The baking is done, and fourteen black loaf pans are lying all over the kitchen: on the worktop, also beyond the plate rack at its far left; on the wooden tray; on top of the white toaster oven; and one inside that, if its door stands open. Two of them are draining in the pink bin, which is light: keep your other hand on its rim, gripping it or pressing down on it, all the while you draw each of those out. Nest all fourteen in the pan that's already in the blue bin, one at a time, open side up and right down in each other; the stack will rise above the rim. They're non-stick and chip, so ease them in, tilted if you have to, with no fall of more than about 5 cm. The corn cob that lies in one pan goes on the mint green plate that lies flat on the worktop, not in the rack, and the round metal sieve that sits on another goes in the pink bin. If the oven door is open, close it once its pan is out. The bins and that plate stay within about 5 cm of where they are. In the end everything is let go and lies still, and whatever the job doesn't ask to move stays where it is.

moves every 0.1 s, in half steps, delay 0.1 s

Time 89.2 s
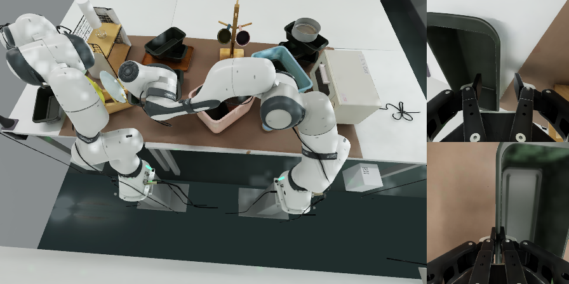C565 R430697394496595532487468594009e550624345 L287718429480590461593530521049e375614373

R532382481489500495491
R542384482489502495491
R549388483489504495491
R557392484490506497491
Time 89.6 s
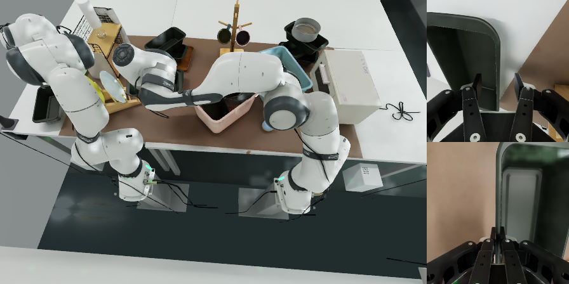C565 R434683395498595532491468594009e551622343 L287718429480590461593530521049e375614373

R561394490488506497491
R574406495488510497491
R584414500488512497491
R595432501488514497491
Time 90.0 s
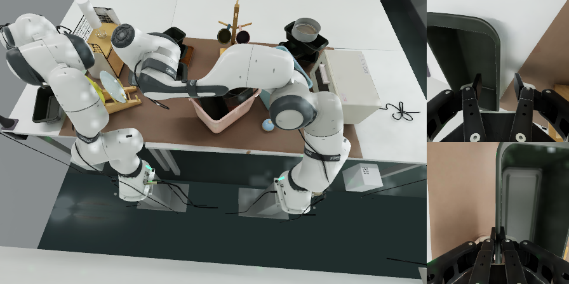C565 R440671398499595531497469595009e555618342 L287718429480590461593530521049e375614373

R605448502488516497491
R613464501488518497491
R618474498490522497491
R620480496490524497491
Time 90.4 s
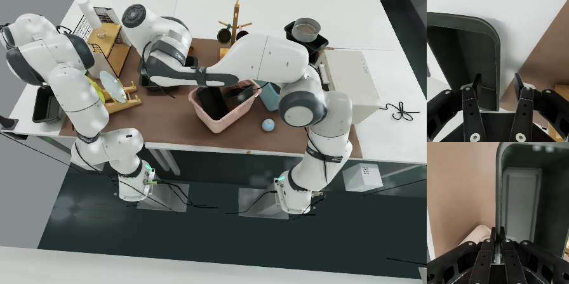C565 R452665403502596528506472596009e561613342 L287718429480590461593530521049e375614373

R618482496492524499491
R616482495492524501491
R614482497492524501491
R612482495492524503491
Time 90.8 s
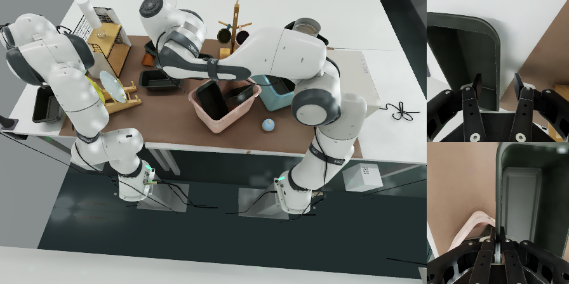C565 R466664408507597525518474595009e569607340 L287718429480590461593530521049e375614373

R610482495492524503491
R608482495492524505491
R608482493492524505491
R606484494492524505491
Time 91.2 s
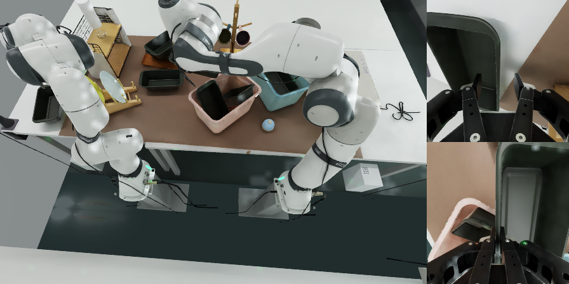C565 R483663414510597522532476592009e577603336 L287718429480590461593530521049e375614373

R604484494492524505491
R602484492492522505491
R600484492493522507491
R598486492493524507491
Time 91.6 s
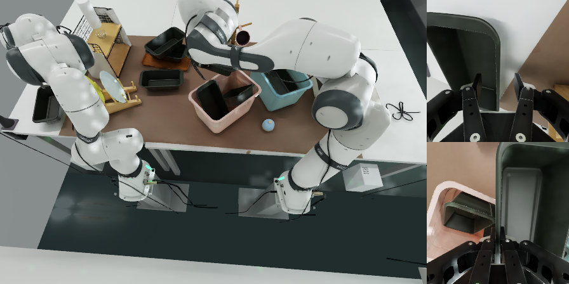C565 R496663419512597520542476588009e582600333 L287718429480590461593530521049e375614373

R598486492493524507491
R596486493493524507491
R594486493493524509491
R592486491493524509491
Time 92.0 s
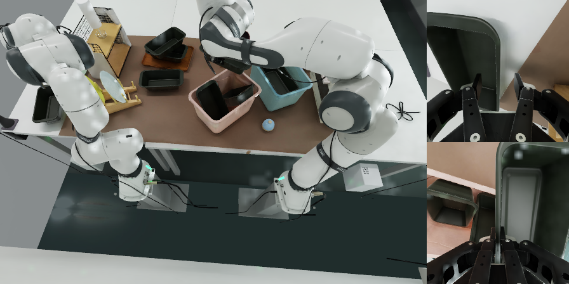C565 R512662424515597517554478581009e587598329 L287718429480590461593530521049e375614373

R592486491495524509491
R590486491495524509491
R588488491495524511491
R586492492493522511491
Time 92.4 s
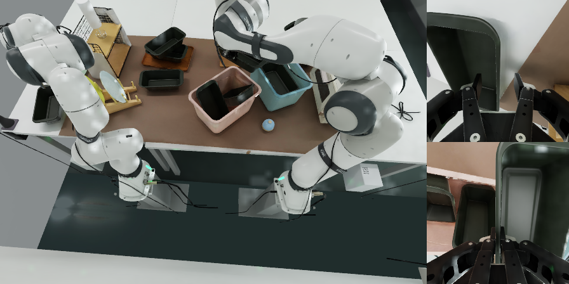C565 R525662429516598515563478574009e591597327 L287718429480590461593530521049e375614373

R586496492493522511491
R584498492493524511491
R582500492495524511491
R580502494495524513491
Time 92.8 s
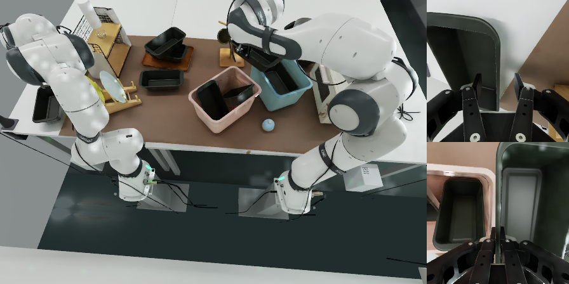C565 R541663434517598511573480565009e594596325 L287718429480590461593530521049e375614373

R578502492495522513491
R576502493495522513491
R576502493495522513491
R574504495497524512491
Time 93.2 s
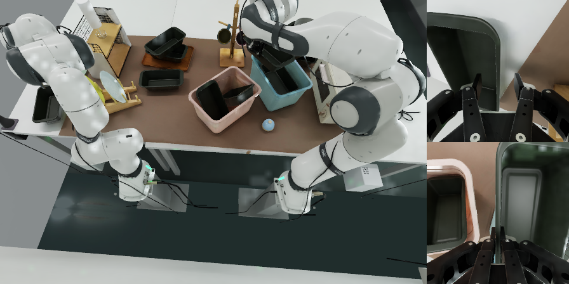C565 R553665438517598509580481557009e596596325 L287718429480590461593530521049e375614373

R572504495497524512491
R545500486497516512491
R537498484497514512491
R530496483497514512491
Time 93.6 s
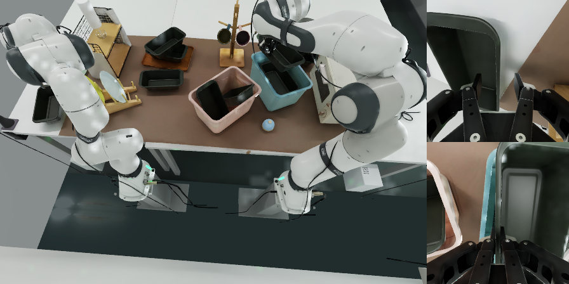C565 R567668442517598507587482547009e597596326 L287718429480590461593530521049e375614373

R531496485497514512491
R518494482497510512491
R512494483497508512491
R508494481497506512491
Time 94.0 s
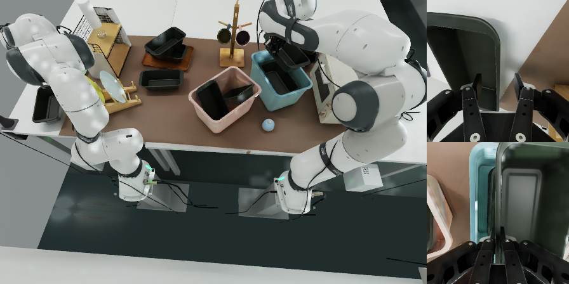C565 R573669444517598505589483542009e598596326 L287718429480590461593530521049e375614373

R506494481497506512491
R504494483497506512491
R502494484497506512491
R498494484497506512491
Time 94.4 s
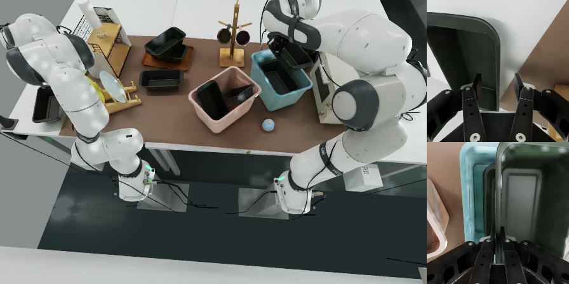C565 R577670444516599505591483539009e599596326 L287718429480590461593530521049e375614373

R498494484497506512491
R496496484497504510491
R492494485497502510491
R486494483499502510491
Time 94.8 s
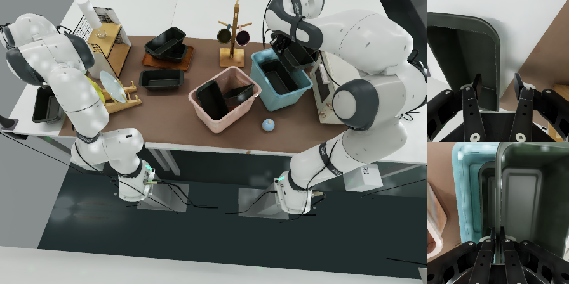C565 R580670445516599504592484536009e599596326 L287718429480590461593530521049e375614373

R482494484499500510491
R482494482497500510491
R482492480497500510491
R482492480497500510491
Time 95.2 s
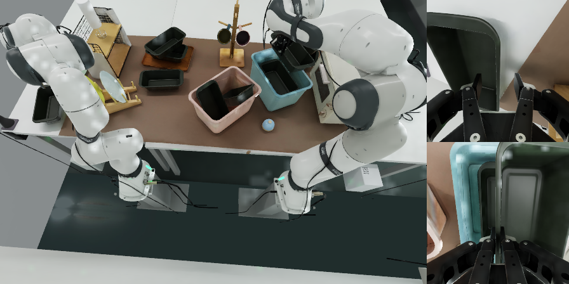C565 R580670445515599504592484536009e599596326 L287718429480590461593530521049e375614373

R486492481497500508491
R492490485499498506491
R499490486
R501492488
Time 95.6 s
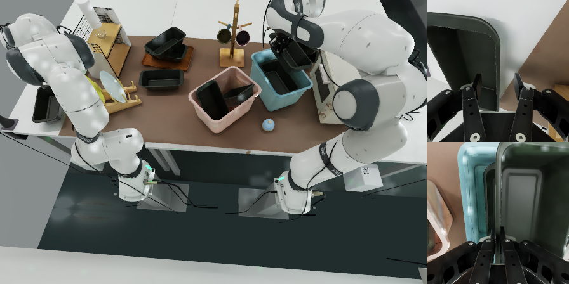C565 R577670444512599504593488535009e599596326 L287718429480590461593530521049e375614373

R503496490
R503500492
R502502496
hold
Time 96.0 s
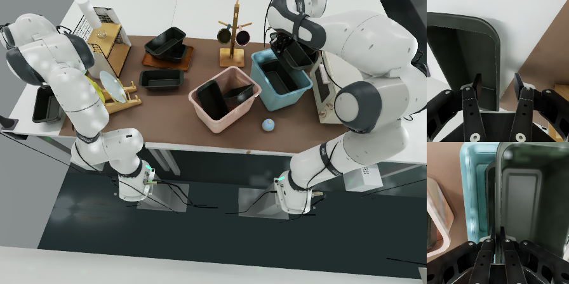C565 R578669443511599504593488536009e600596324 L287718429480590461593530521049e375614373

hold
hold
hold
R500528500
R500554496498502498491
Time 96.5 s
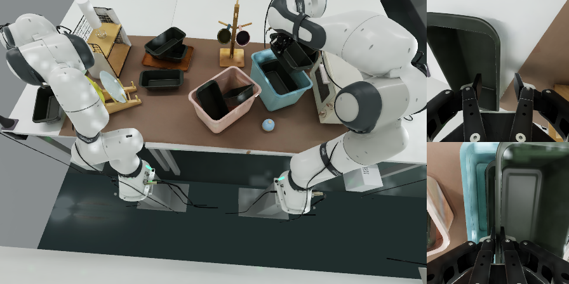C565 R578669442511599503592488536009e600596324 L287718429480590461593530521049e375614373

R500578496
R498590502
R497594506
R495596511
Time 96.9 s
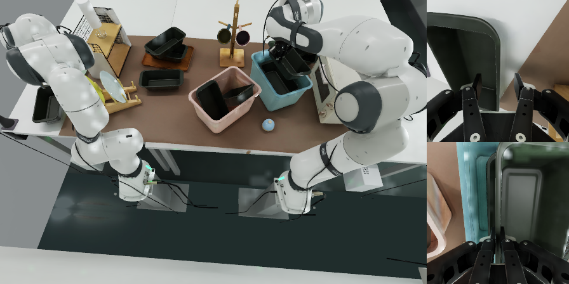C565 R578679440511599501592489537009e600596324 L287718429480590461593530521049e375614373

R495592513
R495588515
R498576516504504498491
R498564516504504498491
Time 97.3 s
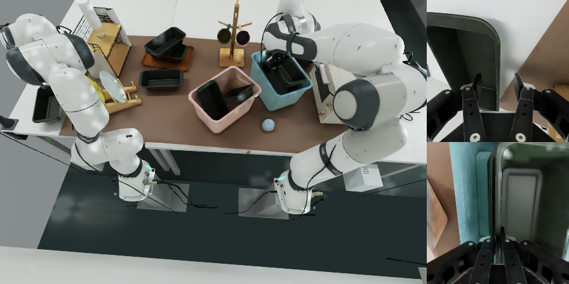C565 R578692439511599501592490538009e599596326 L287718429480590461593530521049e375614373

R498548518504504498491
R498538518506504497491
R498528518506504497491
R498524518506504497491
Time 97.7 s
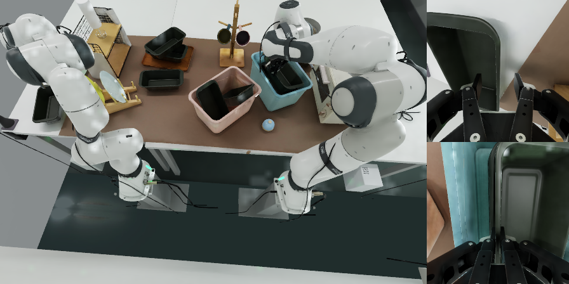C565 R578699439510599500592490538009e599596328 L287718429480590461593530521049e375614373

R498520516506504495491
R498520518506504495491
R498520518506504495491
R498520518506504495491
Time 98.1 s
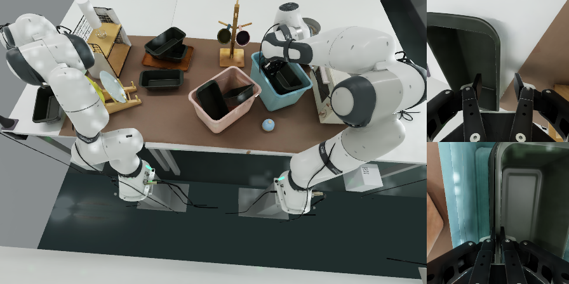C565 R578700439510599500592491538009e599596329 L287718429480590461593530521049e375614373

R498518518506504495521
R498516518506504495521
R498514518506504495521
R498514518506504495510
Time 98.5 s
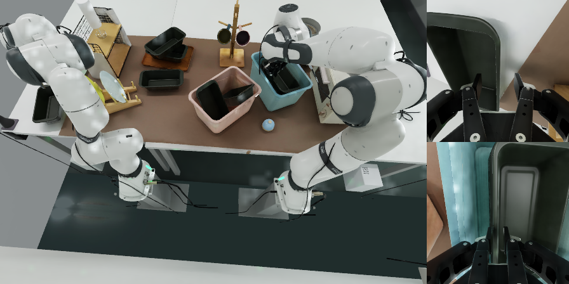C565 R578701439510599500592491538025e599597329 L287718429480590461593530521049e375614373

R496490519506504495500
R497466514504502496500
R493438511
R491416507
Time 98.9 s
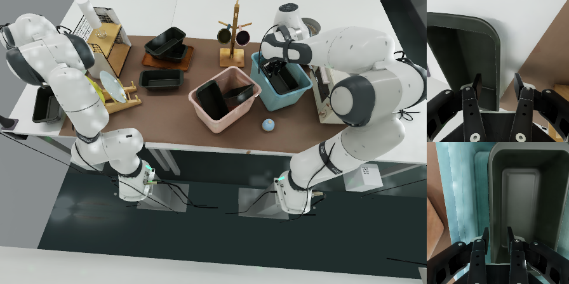C565 R577700441510600502593490536030e599597329 L287718429480590461593530521049e375614373

R476404500501494494500
R461404496501490494500
R441416494501482494500
R429430493501478494500
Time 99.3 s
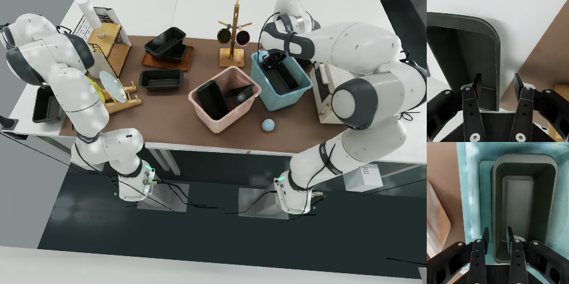C565 R572687442510599504592489538030e598596327 L287718429480590461593530521049e375614373

R421444494501474494500
R419454494501472494500
R419458496503470494500
R420460500503470494500
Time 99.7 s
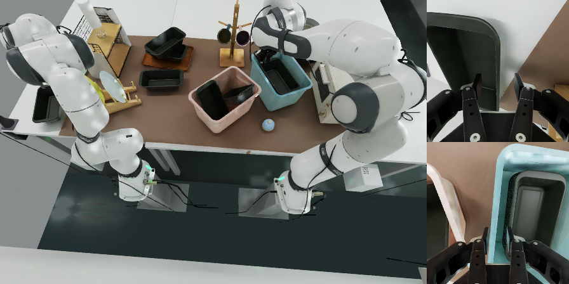C565 R560680441510599507588488547030e597596326 L287718429480590461593530521049e375614373

R418466500503470494505
R416472502503468492505
R414480504501468492505
R410488507501468492500
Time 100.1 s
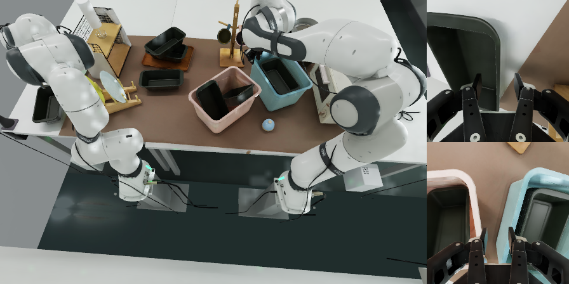C565 R547676440508599512581486557035e595596325 L287718429480590461593530521049e375614373

R408492509501468494500
R409496511503468494500
R407496513503468494500
R403496516506468495500
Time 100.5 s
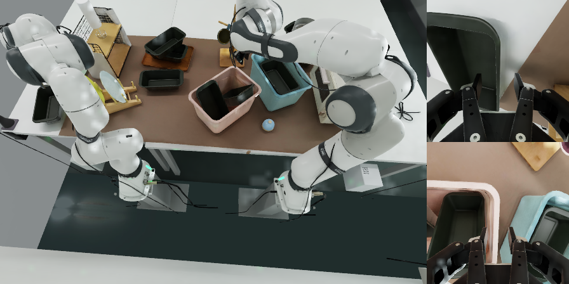C565 R533675439508599515572484568035e593597328 L287718429480590461593530521049e375614373

R401496516506468495500
R399496518506468497500
R399496516506468497500
R399496518506468497500
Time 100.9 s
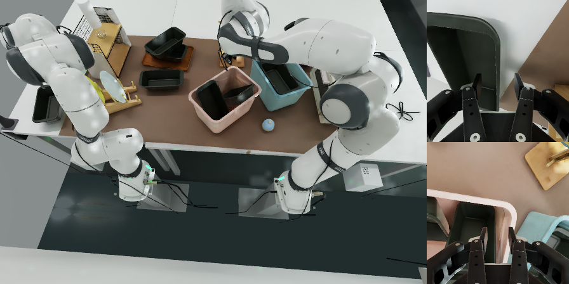C565 R518674438505598518561483578035e589599332 L287718429480590461593530521049e375614373

R399496518508468497505
R397496518508468497505
R395496516508468497506
R395496516506468497500
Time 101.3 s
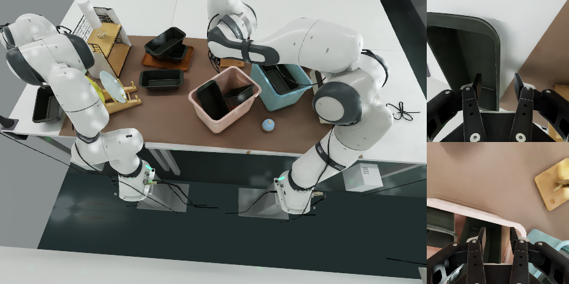C565 R505674438502598521551481584040e585600336 L287718429480590461593530521049e375614373

R393498517506468499500
R393498519506468499500
R393502519506468499500
R393504517506468499500
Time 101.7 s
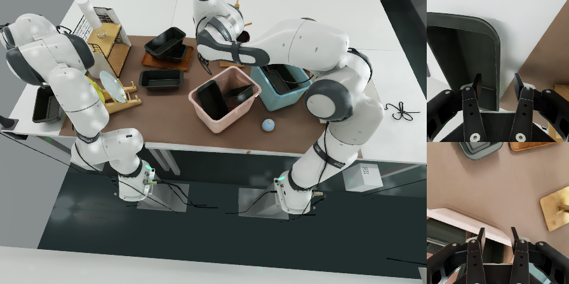C565 R489674438498597524537479590041e580604342 L287718429480590461593530521049e375614373

R393514517508468499500
R395522516508470499500
R401536516506472499500
R405546515506472499500
